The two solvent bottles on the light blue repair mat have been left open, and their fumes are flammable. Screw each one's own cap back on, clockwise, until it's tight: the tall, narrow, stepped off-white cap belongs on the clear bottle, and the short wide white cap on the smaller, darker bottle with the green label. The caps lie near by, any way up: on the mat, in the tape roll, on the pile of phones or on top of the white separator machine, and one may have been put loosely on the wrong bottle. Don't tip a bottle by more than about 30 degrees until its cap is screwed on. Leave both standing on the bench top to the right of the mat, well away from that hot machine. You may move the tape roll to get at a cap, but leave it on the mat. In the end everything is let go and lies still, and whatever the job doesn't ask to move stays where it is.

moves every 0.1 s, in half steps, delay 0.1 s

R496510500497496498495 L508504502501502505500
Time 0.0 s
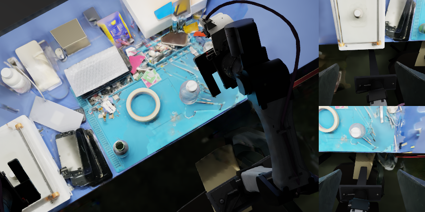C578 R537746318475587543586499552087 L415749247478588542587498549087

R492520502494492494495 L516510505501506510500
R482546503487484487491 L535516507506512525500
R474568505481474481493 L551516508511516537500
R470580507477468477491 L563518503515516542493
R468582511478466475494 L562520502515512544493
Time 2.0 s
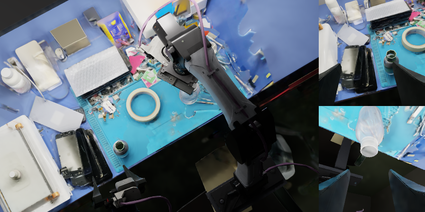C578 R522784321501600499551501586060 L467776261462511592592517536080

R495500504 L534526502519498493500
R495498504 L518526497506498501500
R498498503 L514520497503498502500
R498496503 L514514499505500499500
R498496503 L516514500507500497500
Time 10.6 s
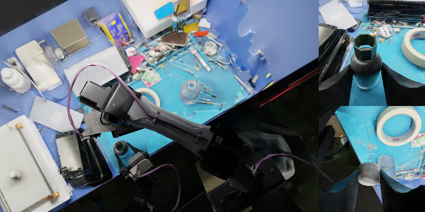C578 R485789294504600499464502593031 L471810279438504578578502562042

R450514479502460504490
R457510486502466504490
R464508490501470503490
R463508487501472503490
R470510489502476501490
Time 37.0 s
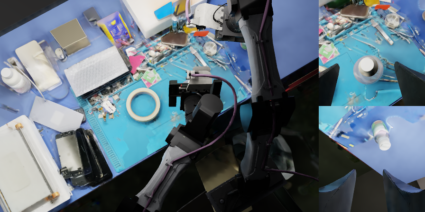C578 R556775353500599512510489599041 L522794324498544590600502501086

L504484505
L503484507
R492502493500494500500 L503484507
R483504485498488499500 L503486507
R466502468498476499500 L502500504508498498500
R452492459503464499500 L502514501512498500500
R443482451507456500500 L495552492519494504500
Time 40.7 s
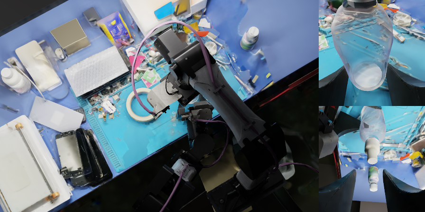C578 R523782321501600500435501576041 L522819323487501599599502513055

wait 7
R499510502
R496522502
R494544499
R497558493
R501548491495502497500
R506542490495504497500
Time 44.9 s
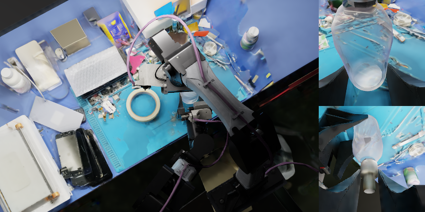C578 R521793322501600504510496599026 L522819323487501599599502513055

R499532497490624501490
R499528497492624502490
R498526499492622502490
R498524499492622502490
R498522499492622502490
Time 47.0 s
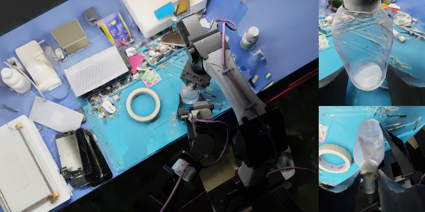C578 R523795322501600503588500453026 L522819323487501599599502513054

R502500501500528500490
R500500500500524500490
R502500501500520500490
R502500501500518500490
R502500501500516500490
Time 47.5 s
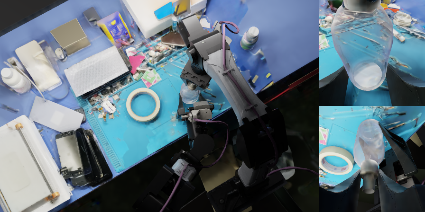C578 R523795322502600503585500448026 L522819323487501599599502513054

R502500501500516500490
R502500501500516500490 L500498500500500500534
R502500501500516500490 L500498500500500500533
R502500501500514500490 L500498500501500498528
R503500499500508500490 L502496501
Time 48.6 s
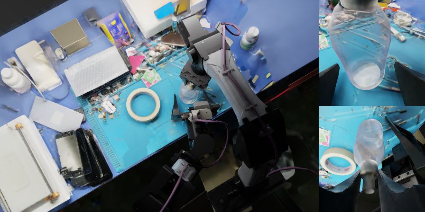C578 R522795322501600503583501444026 L522819323487501599599502513086

R504496500 L503496488
R504484500498500499490 L503494464
R504474500497496501490 L506490443
R503462502497494501490 L502476431
R502450513502490501490 L494462429
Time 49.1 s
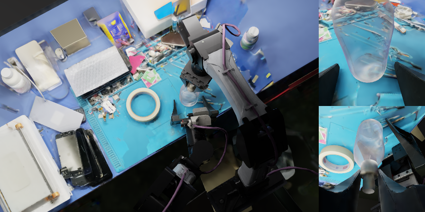C578 R522794320501600499583498444026 L522821315488502599599503512086

R513450522503488502490 L469452435
R521456527504488500490 L451446445
R547470535504490500490 L442444449
R565480544504492500490 L438448451
R580484549504494500490 L446456458
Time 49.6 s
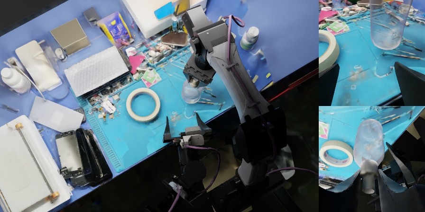C578 R527788324500600498584499446026 L514814302488502599599502512086

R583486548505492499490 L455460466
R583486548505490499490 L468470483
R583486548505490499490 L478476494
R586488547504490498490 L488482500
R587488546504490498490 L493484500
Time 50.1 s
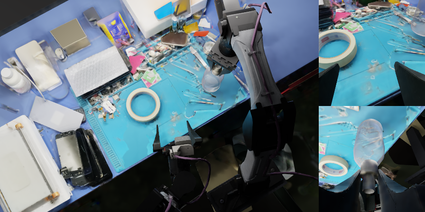C578 R543789333500600498584499445026 L509811297487502599599503513086

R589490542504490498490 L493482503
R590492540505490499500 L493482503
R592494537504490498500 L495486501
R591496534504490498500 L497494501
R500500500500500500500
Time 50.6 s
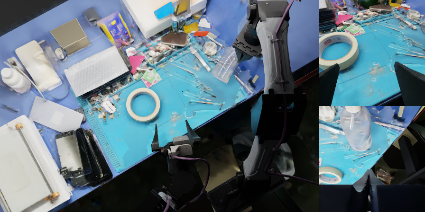C578 R560790340499600498584500445000 L508809297487501599599501513086

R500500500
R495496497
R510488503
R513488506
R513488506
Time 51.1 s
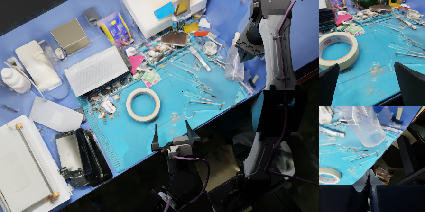C578 R558792339498600496584499446000 L508809297487501599599501513086

R518488513508500495540
R522488522511498493540
R528488543521494489540
R536486559529490483520
R545484569532486477513
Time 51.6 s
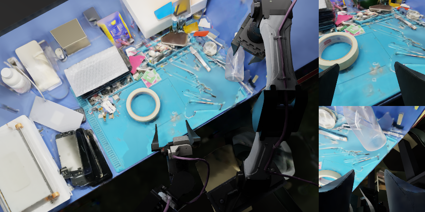C578 R559792344500600504585502447056 L508809297487501599599501513086

R547484566531484476500
R541484548523486481500
R539484540519488481500
R537484539518490483500
R536484541518490483500
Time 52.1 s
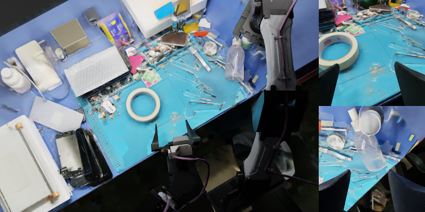C578 R563792353507598518588502453059 L508809297487501599599501513086

R535484535517490484500
R530486528513492487500
R529486522510494487500
R527488521510496487500
R528488524512496488500
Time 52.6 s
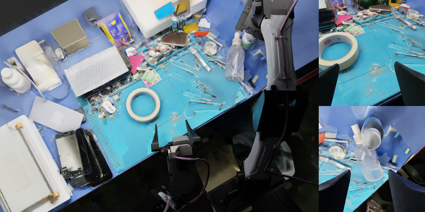C578 R566791359510596526590502457059 L508809297487501599599501513086

R527488521510494487500
R526490516507496488500
R524492510506496490500
R523492509505498491500
R521494504502498492500
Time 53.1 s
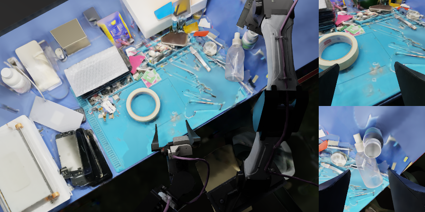C578 R567791362512594531591502459059 L508809297487501599599501513086

R519494500502498492500
R518494501502498492500
R517494499500500493500
R514492499501500494500
R512492500
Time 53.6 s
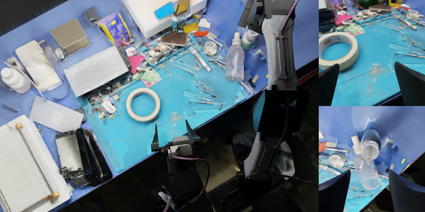C578 R569791362514594531591500459059 L508809297487501599599501513086

R504492500
R502492501
R500492500
R499492502
R499492502
R499492502
R499492502
R499494502
R499492502
R499494502
R499494502
R499494502
R499494502
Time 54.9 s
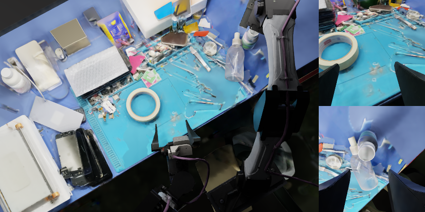C578 R570791362515594532591499459059 L508809297487501599599501513086

hold
hold
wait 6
R499512502
R497522505
R497544512496500502500
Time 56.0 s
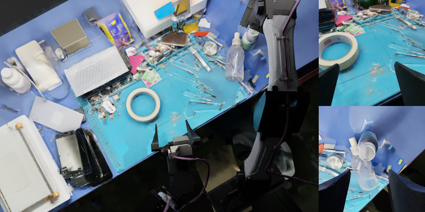C578 R570790363515593533591500459059 L508809297487501599599501513086

R499568513493500503500
R500582512492500502500
R501596503485500502500
R501590494482500503500
R501576491485500502500
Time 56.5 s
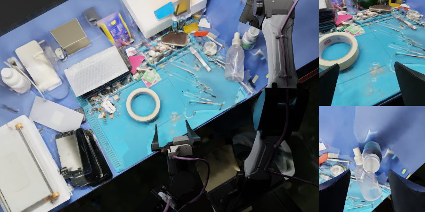C578 R570794367515592536591501459059 L508809297487501599599501513086

R501562491487500502500
R499556490487498502500
R498554487487498502500
R498554487487498502500
R498552487486498501500
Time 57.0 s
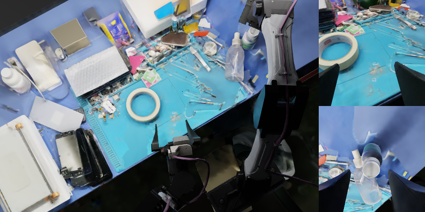C578 R570796367515592536591501459059 L508809297487501599599501513086

R499548490487498502500
R499544490487500502500
R500530493492500502500
R500514496496500500460
R500502500500500500460
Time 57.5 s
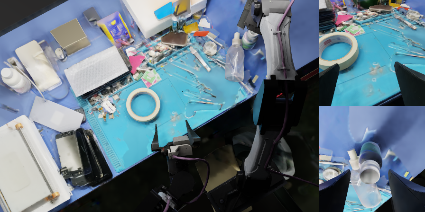C578 R570802366514594531591500459050 L508809297487501599599501513086

R500500500500500500460
R500500500500500500470
R500500500500500500470
R500500500500500500470
R503494499
R505488499
R515474498
R525462497
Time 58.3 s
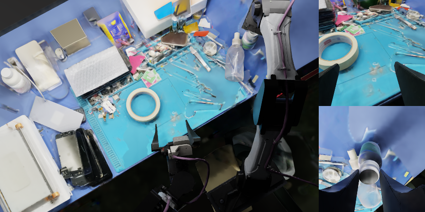C578 R570802365514594530591500459031 L508809297487501599599501513086

R540454499
R552450506508498498490
R561460504507498500490
R561466500507496500490
R540468503507496500490
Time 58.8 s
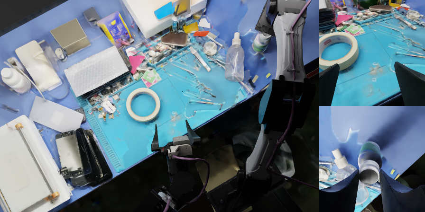C578 R580800363514595528591499458031 L508809297487501599599501513086

R532474505508496498490
R526478507508496498490
R529482506507496500490
R526490504507498500490
R517496503507498500490
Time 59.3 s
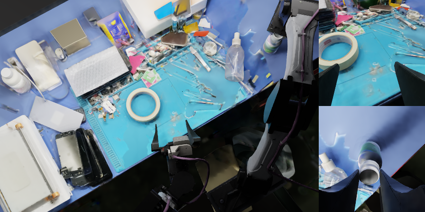C578 R589800363515595529591499458031 L508809297487501599599501513086

R506498501
R500498500
R500496504
R499498502
R500498500
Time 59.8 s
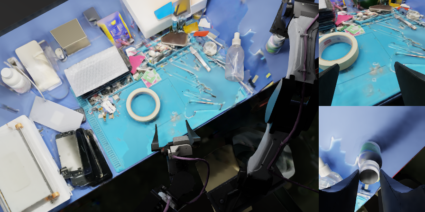C578 R590802363515594530591499459031 L508809297487501599599501513086

R498502499
hold
hold
hold
hold
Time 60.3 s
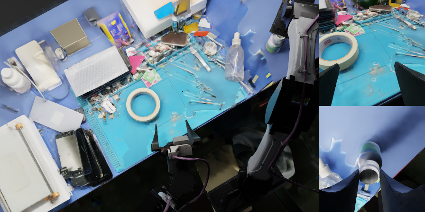C578 R590802363515594531591499459031 L508809297487501599599501513086

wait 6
R499502497500500500529
R499502497500500500529
R498502496500500500524
R499494502
R499492502
R501492503
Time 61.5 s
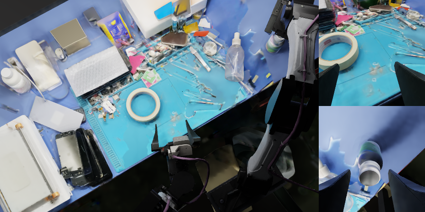C578 R590804362514594530591499459059 L508809297487501599599501513086

R501492503
R501492503
R501492503
R499484502
R499478502
R498460499
R497442498
R485434505503496499494
R473434510502492501494
R452450513499486502493
R430470519495480504500
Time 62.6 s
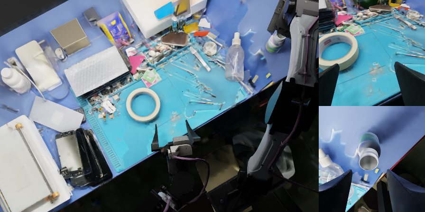C578 R588795361513595527592498460052 L508809297487501599599501513086

R417498518488476509500
R417522518483474513500
R422546513479474515500
R424552513477474519500
R427552512477476519500
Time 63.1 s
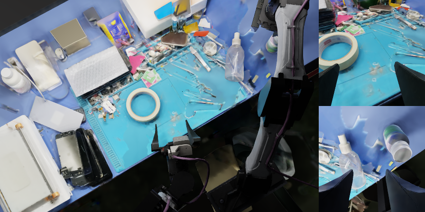C578 R573796363503598518597502475050 L508809297487501599599501513086

R434550512480478518500
R450540509486482515500
R462538509488486512500
R471534506489490507500
R474538505487490506500
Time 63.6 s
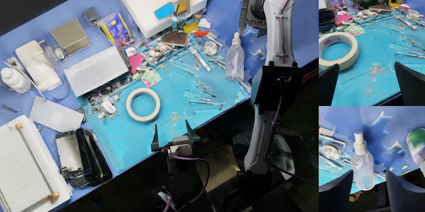C578 R566803365494599509598508483050 L508809297487501599599501513086

R473536502488492504500
R477530503491492504500
R480526502492494502500
R483524501492494502500
R483528501491494504500
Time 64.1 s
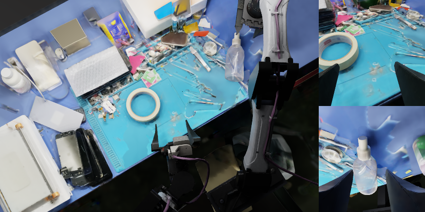C578 R564807366492600504598508485050 L508809297487501599599501513086

R481532500491494504500
R482528499492494502500
R483522497493494503500
R485516498495496501500
R485514498495496501500
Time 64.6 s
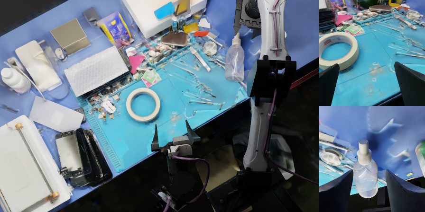C578 R563809366492600502599508486050 L508809297487501599599501513086

R487514499495496501500
R485516498495496501500
R488514497
R494508499
hold
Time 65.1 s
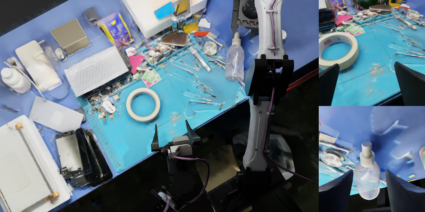C578 R562811366491600499599509487050 L508809297487501599599501513086

hold
hold
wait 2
R499510497
R496520495
R492540490
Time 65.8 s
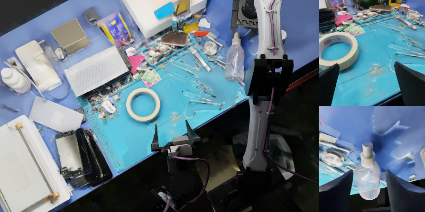C578 R561814366491600499599509487050 L508809297487501599599501513086

R487542490499502502500
R488526493
R489508496
R493492500505504499500
R495482501505504499500
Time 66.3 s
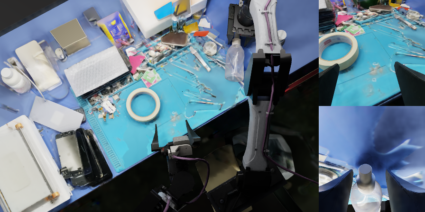C578 R560825364490599495599509488050 L508809297487501599599501513086

R495476504507504500500
R495476504507504500500
R496476502507504500500
R496474502507504500500
R496474502507504500500
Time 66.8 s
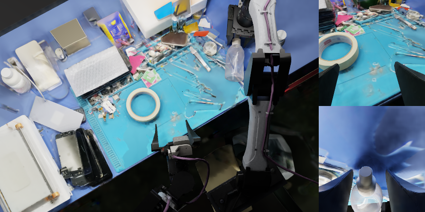C578 R560825364490599495599509488050 L508809297487501599599501513086

R497476505505504499500
R497480505505502499460
R498488503503502499460
R500494500501500498468
R503500499500500500475
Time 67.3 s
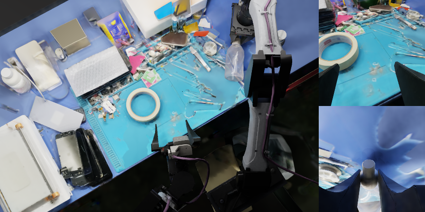C578 R559822364490600498599509486026 L508809297487501599599501513086

R503500499500500500475
R503500499500500500475
R503490499503500499490
R503482499
R502460501508500498490
R503444502514500497490
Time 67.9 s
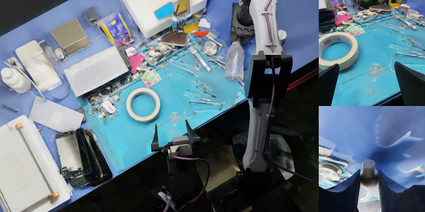C578 R559820364490600500599509487026 L508809297487501599599501513086

R504432500522500495490
R505428503527502493490
R506428501531502491490
R509432501536502491490
R510442499537504489490
